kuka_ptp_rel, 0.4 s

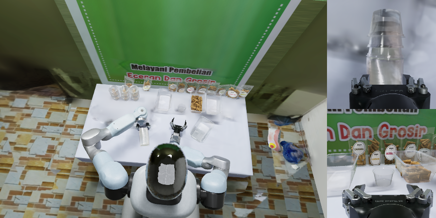R joints -28 69 -52 75 51 21 68, 584 -92 63, 96 -15 -25, -15 -99 0, 92. L joints 4 -52 47 -81 -142 34 -72, 472 191 28, 0 0 -100, 19 -98 0, 67. Camera -90 11 1477, 47 2 -88, 8 -100 2

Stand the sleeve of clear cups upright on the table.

R: GRIP(92.4)
L: PTP_REL {A1 -0.96, A2 0.81, A3 -0.37, A4 -1.75, A5 -1.75, A6 -0.26, A7 -1.84}
L: GRIP(62.4)
